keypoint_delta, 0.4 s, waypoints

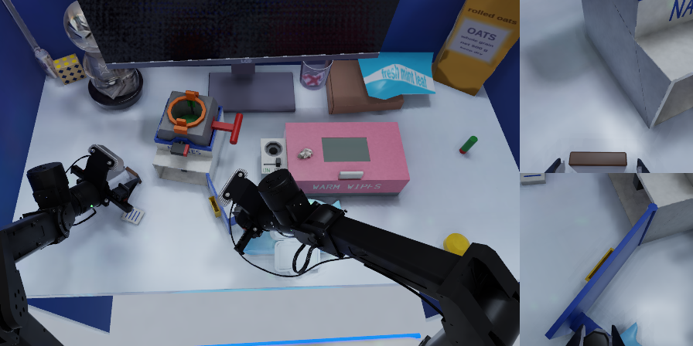R -27 771 316, -62 70 37, 51 0 86, 17. L -281 811 416, 50 50 70, 81 1 -58, 46. Camera 851, 2 89 46, 100 -2 0

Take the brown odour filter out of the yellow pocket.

R500500500507500512492500487 L499498500503499497496499502
